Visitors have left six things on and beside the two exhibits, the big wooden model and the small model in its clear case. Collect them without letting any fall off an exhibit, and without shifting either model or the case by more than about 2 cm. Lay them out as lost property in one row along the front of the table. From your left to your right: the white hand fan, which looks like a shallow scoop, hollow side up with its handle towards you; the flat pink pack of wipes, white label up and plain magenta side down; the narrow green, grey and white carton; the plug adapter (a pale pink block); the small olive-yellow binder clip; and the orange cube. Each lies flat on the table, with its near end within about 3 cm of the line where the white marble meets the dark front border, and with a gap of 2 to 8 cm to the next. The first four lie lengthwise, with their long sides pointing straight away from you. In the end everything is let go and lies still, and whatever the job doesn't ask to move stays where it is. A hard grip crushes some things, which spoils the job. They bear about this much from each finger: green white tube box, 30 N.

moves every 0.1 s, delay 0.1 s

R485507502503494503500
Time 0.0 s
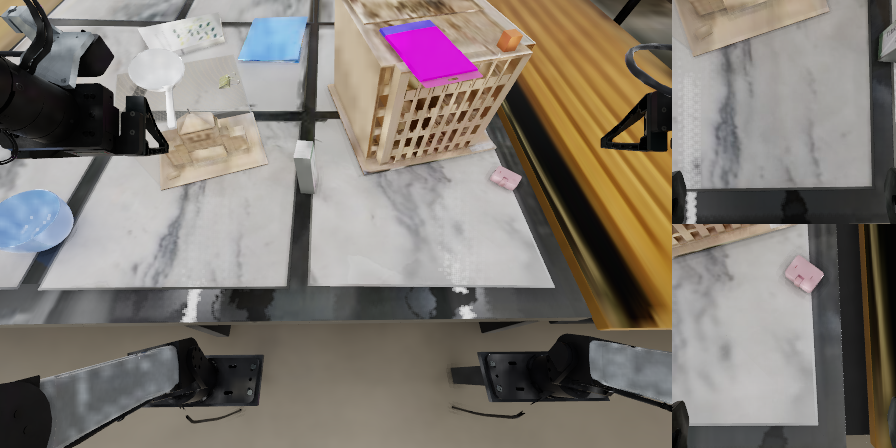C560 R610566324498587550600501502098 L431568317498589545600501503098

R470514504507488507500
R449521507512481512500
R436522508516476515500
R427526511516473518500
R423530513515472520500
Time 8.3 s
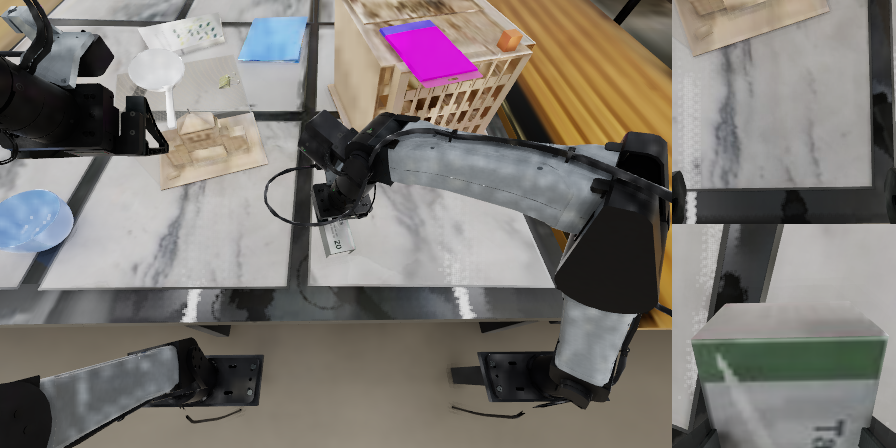C560 R502623323478597514595517527051 L431568317498589545600501503098

R504516474483524486500
R503530481488518491500
R503541487492513495500
R504537491495507497500
R506533492495504497500
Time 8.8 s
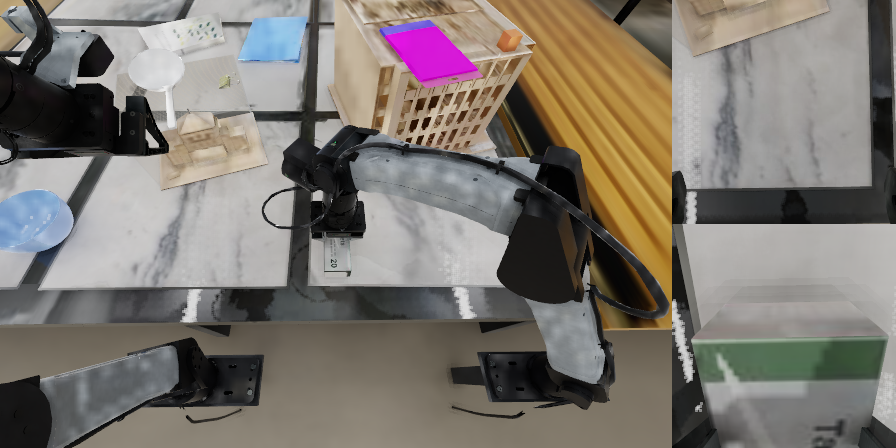C560 R505633316497600502600503504051 L431568317498589545600501503098

R505525492496502498500
R504520493497501499500
R504513493497501499500
R504509493497501499500
R505505495498500498500
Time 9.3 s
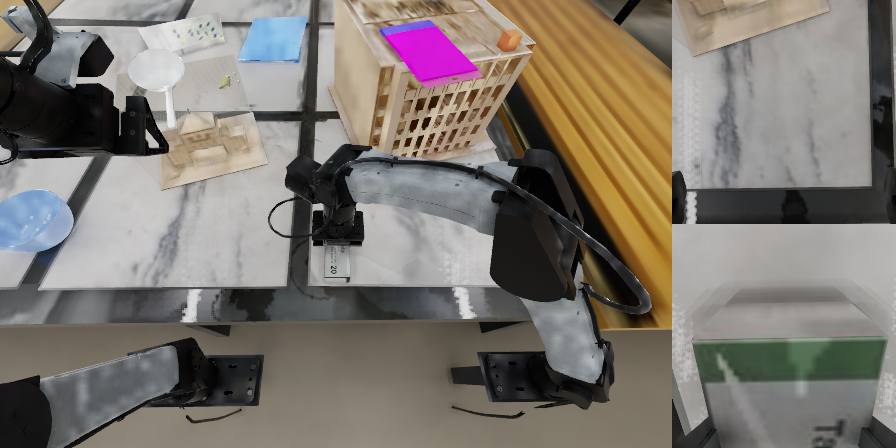C560 R505640316498600501600502501051 L431568317498589545600501503098

R505502497499500498500
R505502497
R505502497
R505502497
R505502497
R505502497
R504502498
R504502498
R503502498
R504502498
R504502498
R504502498
R504502498
R504502498
R503502498
R503502498
R503502498
R503502498500500499536 L500500500500500500491
R503502498499500499536 L500500500500500500491
R502500499500500500519 L500500500500500500495
R499498501
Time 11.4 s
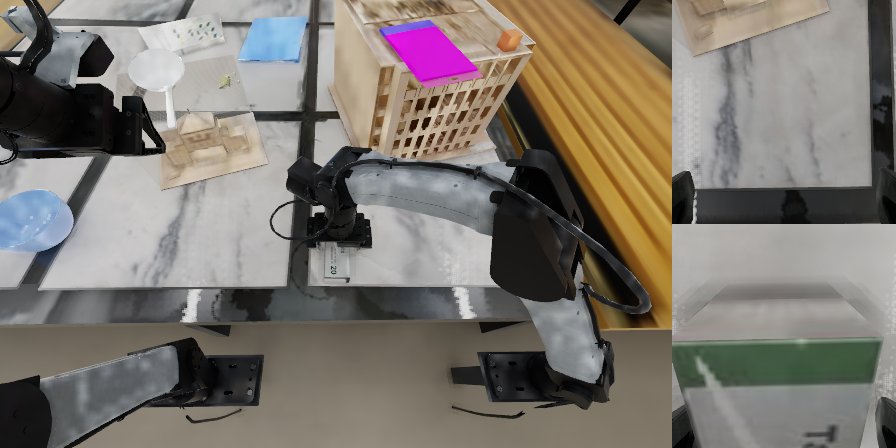C560 R507641315499600501600501501086 L431568317498589545600501503090

R500498500
R499496501
R496479503502500503500 L496507513501498501490
R493462505503500505500 L492513526502496502490
R492446506504500505500 L487518541505493503486
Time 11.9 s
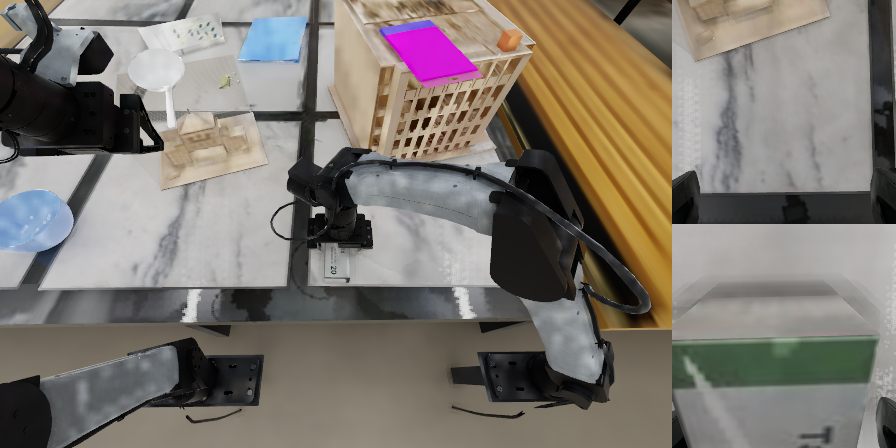C560 R508641315501600500600499501087 L431568320497588548600501503082

R488433509505500508500 L484520550507491503491
R498424514510505511500 L481518556510489503486
R509420517514510514500 L480516558512488503490
R518420518519516519500 L479517559512488503486
R526429518522520522500 L479518559512487503491
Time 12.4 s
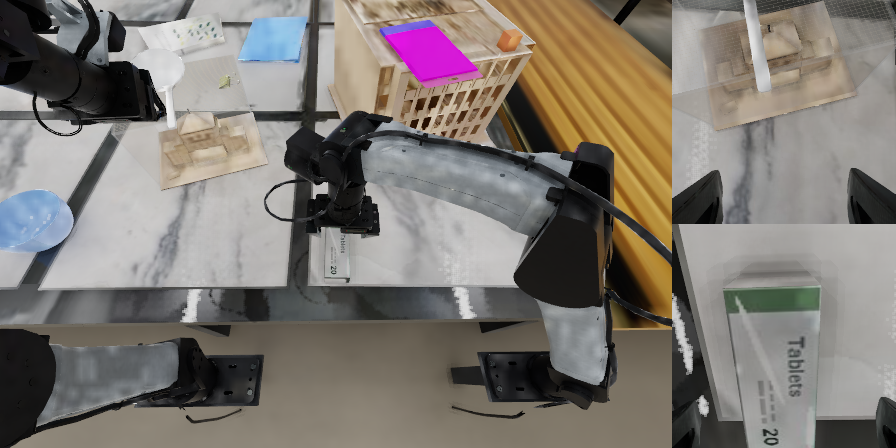C560 R508621316495600506600505498087 L423573345487576563599505514060

R533443518522523523500 L481519553510489502500
R537453514521525521500 L483520545508490501500
R538459513520525521500 L487522532503493501500
R538461513520525522500 L491524524500495500500
R539461513520525522500 L495518513499497500500
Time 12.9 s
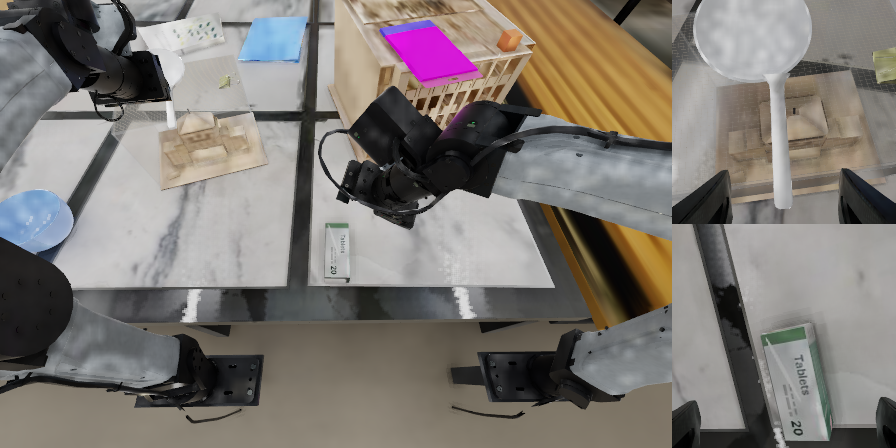C560 R518603320470587539589540480087 L416579366478566572597505525053

R540461513520526522500 L497510506
R540462513520526523500 L499504502
R541462514520526523500 L499503502
R542463513520526522500 L499503501
R542463513520525522500 L499503501
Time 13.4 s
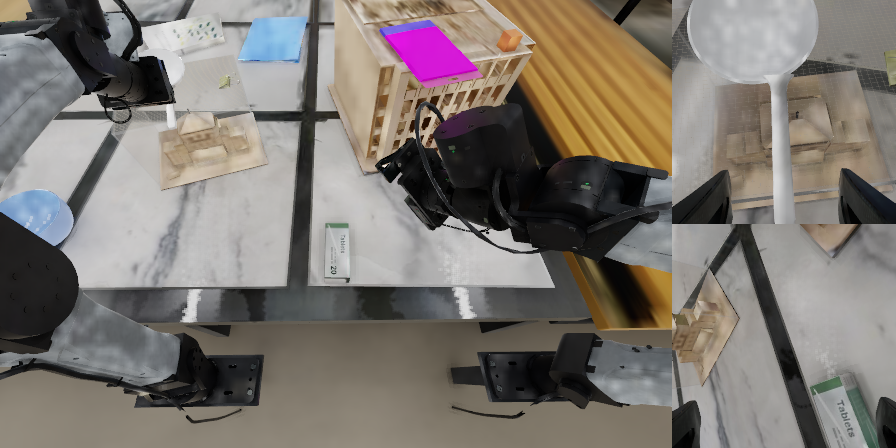C560 R532589325461557573560575473087 L416582368477566572596505526053

R544464512520526523500 L499503501
R546464511520526523500 L499503501
R548464510519526523500 L499503501
R549465508519526523500 L499504501
R549467507518526523500 L500504501
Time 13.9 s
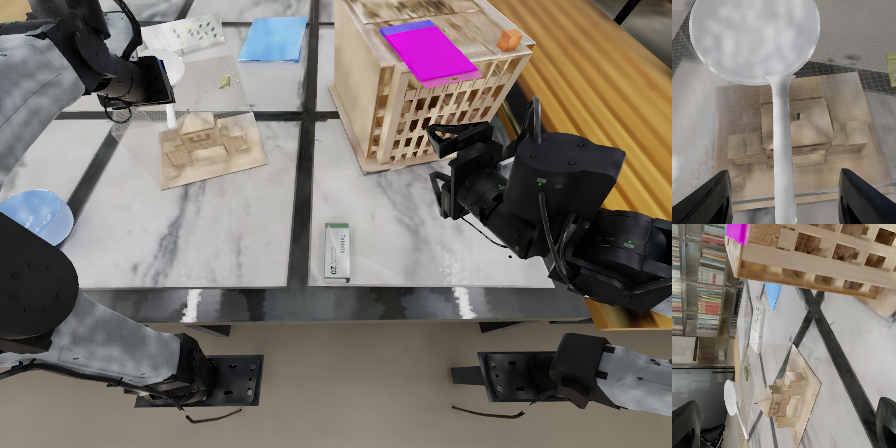C560 R543576328470525592527595484087 L415582368477566572596505527053

R548470505517525522500 L500503501
R539481507513522516500 L501503501
R531492508509518510500 L500503501
R520498507504512504500 L500503501
R513503505501507500500 L500503501
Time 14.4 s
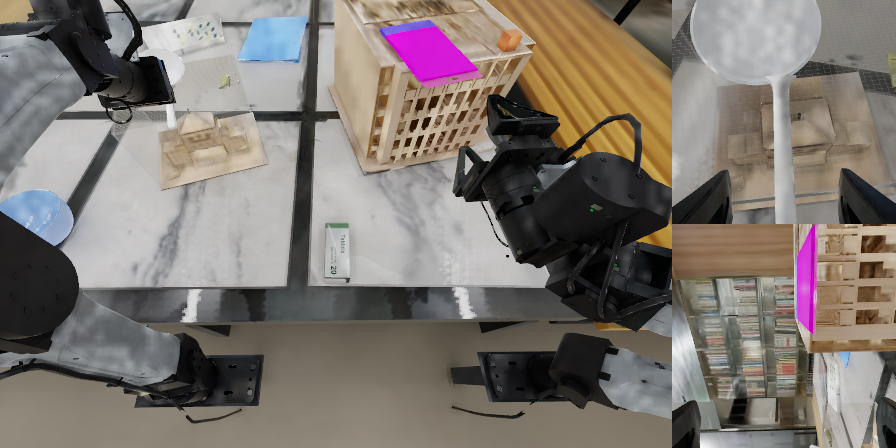C560 R556567331492500600500600500087 L415582368476566572596505527053

R503499501501502500500 L500503501
R496497498501499501500 L500503501
R496496498
R498496500
R498496500
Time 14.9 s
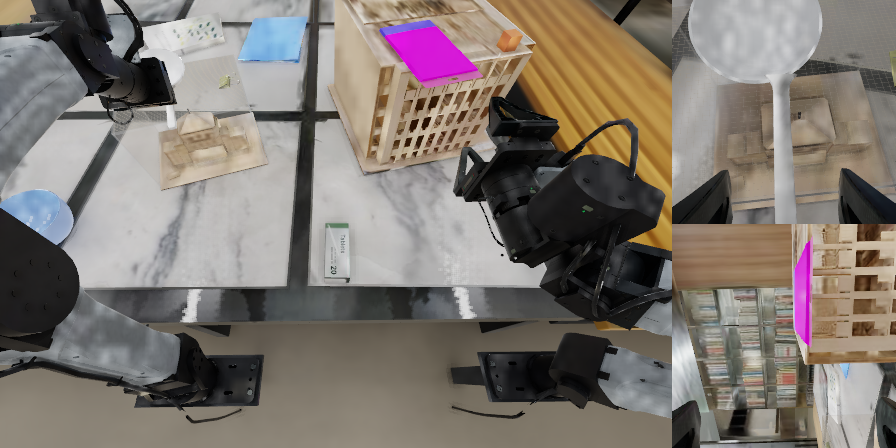C560 R557568331495500600500600500087 L415583368476566571596506527053

R498496500
R498496500
R498496499
R498496499
R498496499
R499495500
R498496500
R499496500
R499495500
R499496500
R499495500 L497508507500502499500
R499496500 L494515514500504499500
R499496500 L492525523501505499500
R499496500 L491529529502505499500
R499496500 L491526525501504499500
R499496500 L493523520500503499500
